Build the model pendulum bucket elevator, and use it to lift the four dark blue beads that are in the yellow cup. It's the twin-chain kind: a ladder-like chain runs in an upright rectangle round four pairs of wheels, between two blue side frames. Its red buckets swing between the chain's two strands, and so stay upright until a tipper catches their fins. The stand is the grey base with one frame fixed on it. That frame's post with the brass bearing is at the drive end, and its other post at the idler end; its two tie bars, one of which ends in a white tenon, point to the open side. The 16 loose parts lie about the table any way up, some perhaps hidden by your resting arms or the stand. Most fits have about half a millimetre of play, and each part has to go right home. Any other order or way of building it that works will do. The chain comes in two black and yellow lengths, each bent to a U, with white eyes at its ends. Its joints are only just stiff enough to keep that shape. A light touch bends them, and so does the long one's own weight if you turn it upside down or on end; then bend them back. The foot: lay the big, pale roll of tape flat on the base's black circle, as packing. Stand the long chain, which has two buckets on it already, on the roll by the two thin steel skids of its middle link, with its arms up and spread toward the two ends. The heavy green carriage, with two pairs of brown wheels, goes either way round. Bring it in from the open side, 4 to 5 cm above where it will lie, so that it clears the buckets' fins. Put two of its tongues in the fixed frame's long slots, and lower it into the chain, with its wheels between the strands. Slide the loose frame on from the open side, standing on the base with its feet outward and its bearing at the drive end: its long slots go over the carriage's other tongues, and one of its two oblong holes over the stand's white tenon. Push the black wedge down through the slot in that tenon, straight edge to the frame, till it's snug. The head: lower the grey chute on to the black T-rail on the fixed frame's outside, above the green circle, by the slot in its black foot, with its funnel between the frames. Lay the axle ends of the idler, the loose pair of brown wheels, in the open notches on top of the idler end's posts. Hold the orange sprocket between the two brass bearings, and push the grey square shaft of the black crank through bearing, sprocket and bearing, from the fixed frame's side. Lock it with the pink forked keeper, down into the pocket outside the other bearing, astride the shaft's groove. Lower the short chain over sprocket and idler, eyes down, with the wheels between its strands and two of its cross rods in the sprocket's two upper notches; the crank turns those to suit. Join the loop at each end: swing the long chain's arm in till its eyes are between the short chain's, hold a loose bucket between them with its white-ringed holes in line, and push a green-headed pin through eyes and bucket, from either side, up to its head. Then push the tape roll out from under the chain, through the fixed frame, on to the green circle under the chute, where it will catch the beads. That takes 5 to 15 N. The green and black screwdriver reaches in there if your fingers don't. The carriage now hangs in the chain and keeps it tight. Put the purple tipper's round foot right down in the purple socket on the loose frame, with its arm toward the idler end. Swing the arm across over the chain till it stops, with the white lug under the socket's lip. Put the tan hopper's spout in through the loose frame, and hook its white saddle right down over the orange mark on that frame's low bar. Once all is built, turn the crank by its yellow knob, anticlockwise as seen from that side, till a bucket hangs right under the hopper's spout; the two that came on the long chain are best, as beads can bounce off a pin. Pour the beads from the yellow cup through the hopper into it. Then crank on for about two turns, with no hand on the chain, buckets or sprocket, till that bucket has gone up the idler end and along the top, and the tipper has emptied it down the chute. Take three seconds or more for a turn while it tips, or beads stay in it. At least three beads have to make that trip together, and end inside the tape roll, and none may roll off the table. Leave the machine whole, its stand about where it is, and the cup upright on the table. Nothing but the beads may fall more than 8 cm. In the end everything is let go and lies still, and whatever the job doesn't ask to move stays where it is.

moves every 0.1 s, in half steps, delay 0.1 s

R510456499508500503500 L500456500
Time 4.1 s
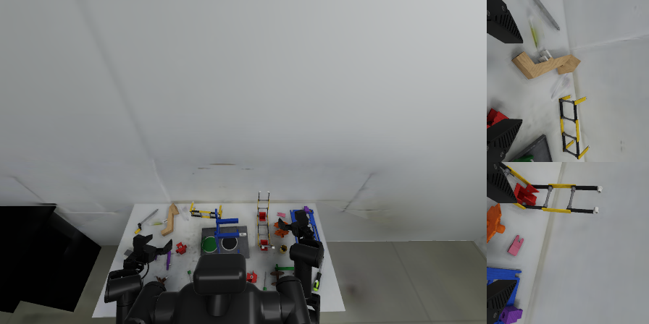C548 R574776396478559578596498528108e570768275 L401782366520559578597498476108e404763240

R519412500516500505500 L498410499499502502500
R529384503521500504500 L486388500499514509500
R529384503521500504500 L473396494494526513500
R528398501518502502500 L467426492490524515500
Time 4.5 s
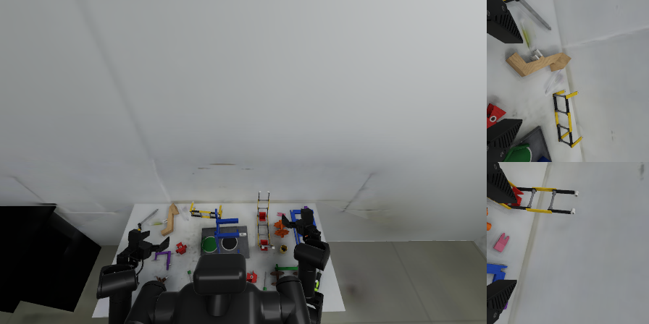C548 R576763396476552582596499529108e571768277 L402769365523562575596498472108e397763247

R523412501515502503500 L468450494493520514500
R518422502514500504500 L478464490492520512500e427432505
R513452502509500501500 L471462486488524511500e420412502
R506480502 L462454485487528516500
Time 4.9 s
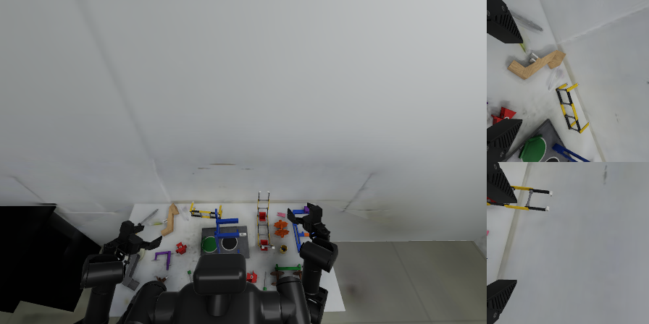C548 R581745396475542587596498528108e574766283 L397757363531569565588504453108e375748254

R500496500 L462452485486530517500
L463454483485530516500
L463452483485530516500
L465454484486530517500
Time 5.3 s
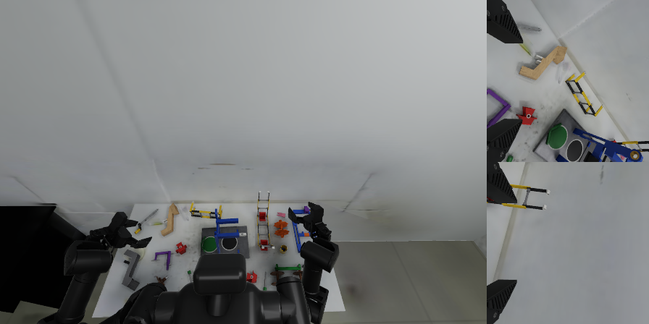C548 R581744397475541588596498528108e575766283 L390747359536579550574508433108e362729256

L465454484486530517500
L465452484486530515500
L467452485486530515500
L466452487486530515500
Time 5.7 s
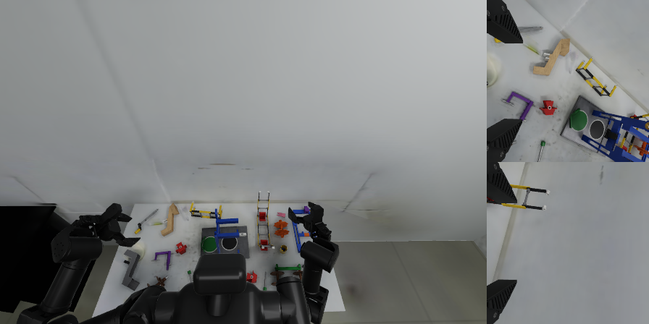C548 R581744397475541588596498528108e575766283 L384737355536587533556507418108e357715261

L478472493492518509500
L482474495493514507500e496464514
L482472488492520509500e495456516
L479468491491520511500
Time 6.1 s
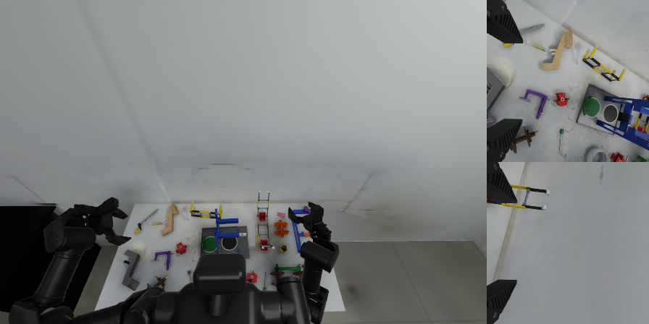C548 R581744397475541588596498528108e575766283 L380730353534592521542505409108e355707265

Re509498494 L487484494494510506500
Re509496494 L491488496495508504500
R506502499 L492486495495510504500
L492484495495510504500
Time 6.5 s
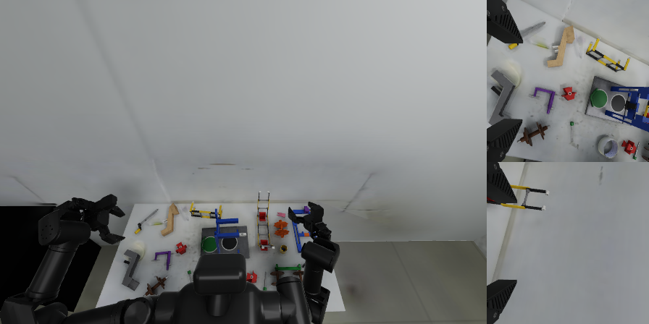C548 R581743397475541588596497528108e576766283 L377726352532594514534503406108e355700267

L493490496495508504500
L493492496495506504500
L493490496495506504500
L492490495495506504500
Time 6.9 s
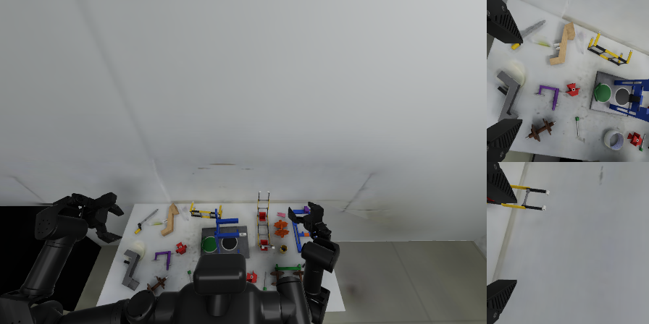C548 R581743397475541588596498528108e576766283 L376724351530595510528501404108e355694267

L492490495498506503500
L495496497
hold
hold
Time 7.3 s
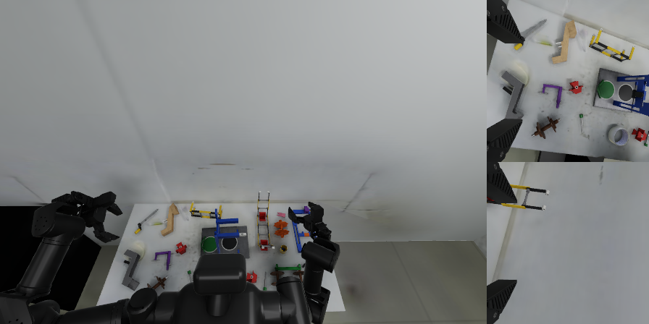C548 R581743397475541588596497528108e576766283 L375722351528596508525501403108e355690267

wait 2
R493494503500498500500e502498504
R476480511505490496500e511494512
R449456524508478491500e527484525
R424440529510466485500e543472540
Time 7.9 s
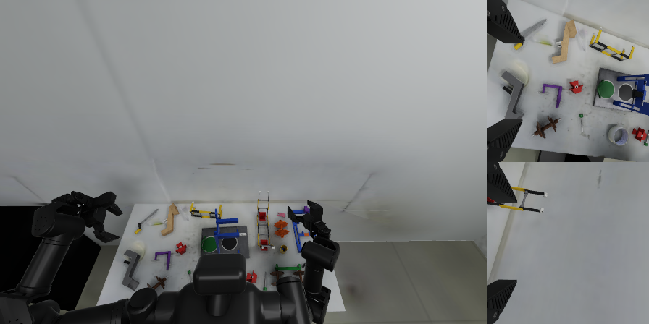C548 R578741398472540587594495533108e578764284 L375722351528596508525501403108e355690267

R404426530513458477500e555460551
R391426524511452472500e564446556
R385430511509446465500e571432559
R390442497506444461500e577416558
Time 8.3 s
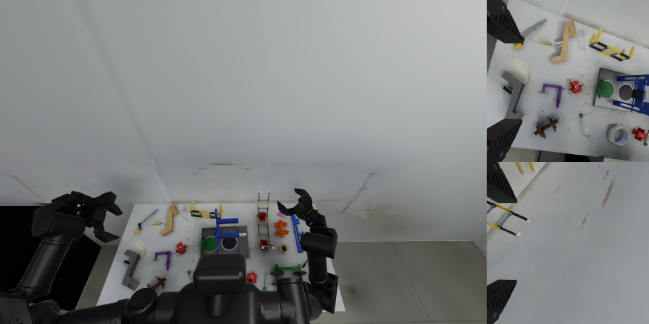C548 R562729402455540580581481555108e588758292 L375722351528596508525501403108e355690267

R401460483502446456500e578404549
R424482469497448453500e576390541
R453498459491454451500e573380527
R489514452485462450500e569370512
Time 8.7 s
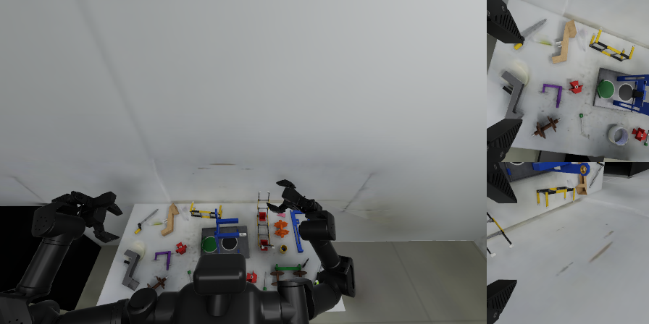C548 R540722398441557557540460582108e605736302 L375722351528596508525501403108e355690267

R524522446480468451500e562366493
R559524443476478453500e554368473
R587518440474488459500e544372455
R605510435473494465500e535380439
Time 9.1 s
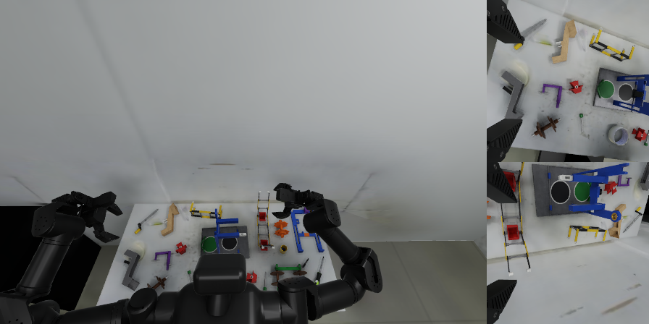C548 R546726386454582534509466594108e617710299 L375722351528596508525501403108e355690267

R619502432471502471500e524392427
R621494429472508477500e515406419
R617486424477514485500e508422412
R605482423479516491500e501436412
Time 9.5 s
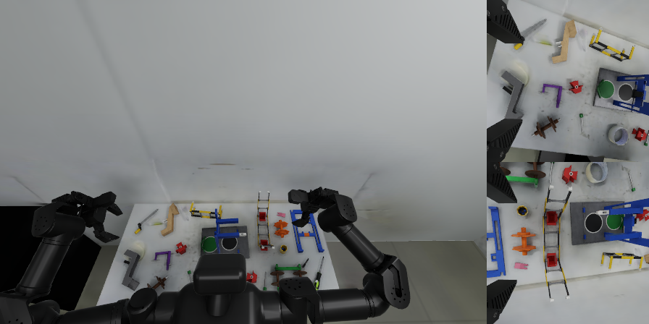C548 R566727373469593517504483598108e621691287 L375722351528596508525501403108e355690267

R593480427482516495500e496452418
R576480435486514500500e492464428
R559484443489512502500e492474440
R545488458492510502500e492484454
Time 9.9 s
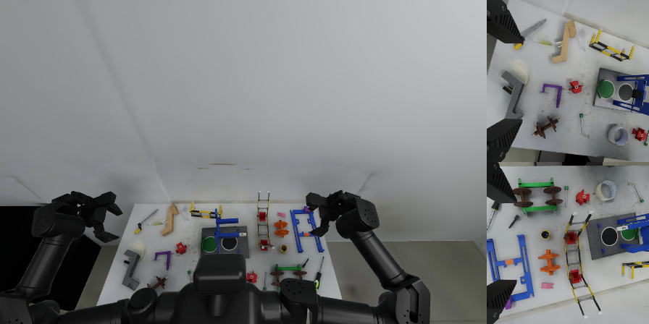C548 R585723357473596507515497599108e621680270 L375722351528596508525501403108e355690267

R524492475494506501500e495492475
R509498489e498498489
R502500497
hold
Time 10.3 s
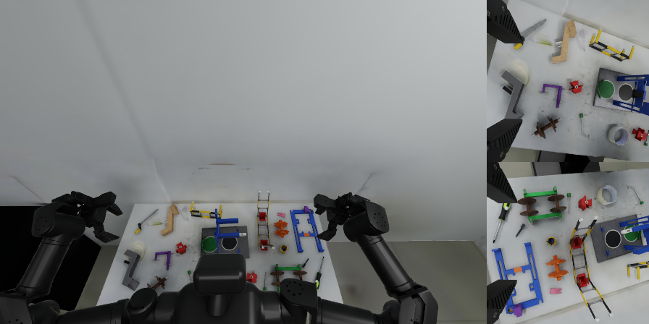C548 R590722352473596505519500598108e620678265 L375722351528596508525501403108e355690267

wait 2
L524516492499504497500
L549532484500508493500
L560542477498508492500
L537526484498504496500e506478480
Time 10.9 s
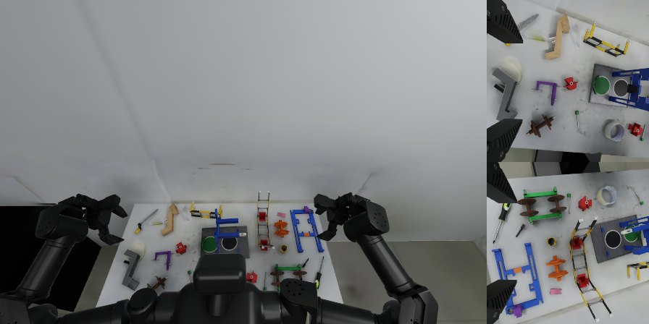C548 R590722352473596505518500598108e620678265 L379725349531595507523500403108e356690265

L538526486498504496500e507476483
L549534484499508494500
L560544477498510492500
L537530484499506494500
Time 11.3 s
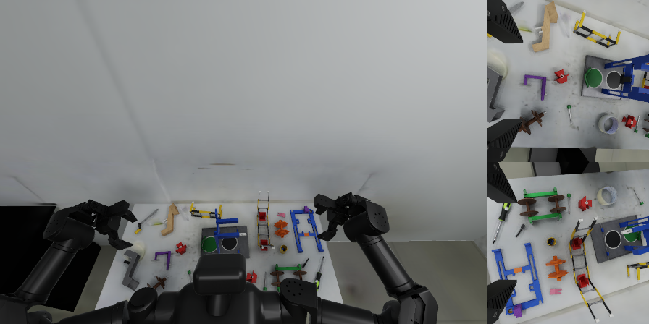C548 R590722352473596505518500598108e620678265 L390732346536593505518499402108e357686261

L536528485499504494500
L551534484500506493500
L560542477500508493500
L539526485501506496500
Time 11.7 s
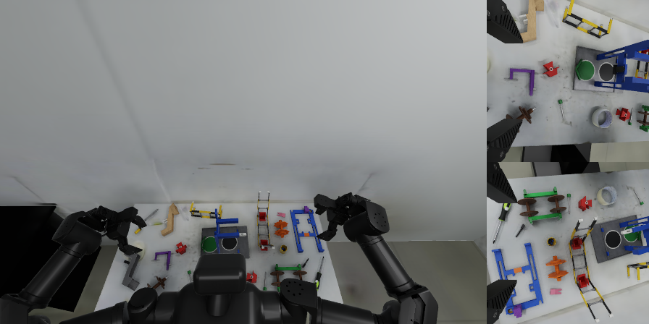C548 R590722352473596505518500598108e620678265 L400739343541591504514498401108e357686259

L539526485499506494500
L551532484500506493500
L560542477498508492500
L539526485499506494500
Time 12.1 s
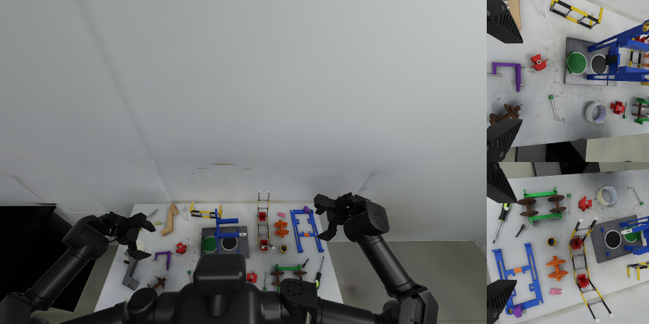C548 R590722352473596505518500598108e620678265 L409745340545589502510497401108e357686258

L540526483499506494500
L553536482500508493500
L563544477499510490500
L541528481497506493500
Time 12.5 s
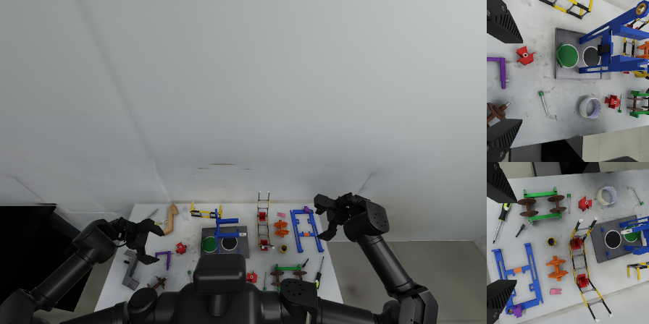C548 R590722352473596505518500598108e620678265 L418751337549587500505498400108e357687259

L541528481497506493500
L553536482500506493500
L563542474497510491500
L541526481497506493500
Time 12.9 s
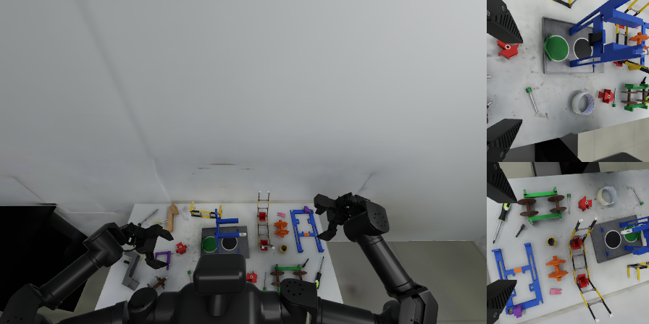C548 R590722352473596505518500598108e620678265 L428757334554584498501497400108e356689261

L540528483499506494500
L551536481500506493500
L563542474498510492500
L541528481499506494500
